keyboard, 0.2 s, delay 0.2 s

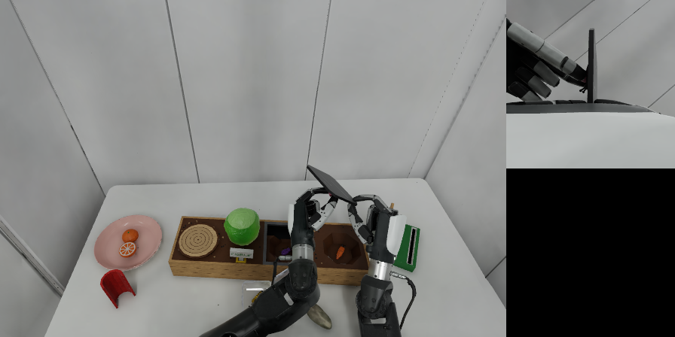R 240 575 503, -77 -26 58, 53 -77 36, 6, tips -56 140 170, -51 167 164, -41 122 106, -58 127 97, -85 124 93. L 189 561 515, 82 -43 37, -37 7 92, 14, tips -6 136 183, -6 169 178, 5 124 115, 24 129 113, 45 130 116. Camera 834, -1 68 74, 100 1 0

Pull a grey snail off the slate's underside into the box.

R> x6 L> a7 f6 s3 x10
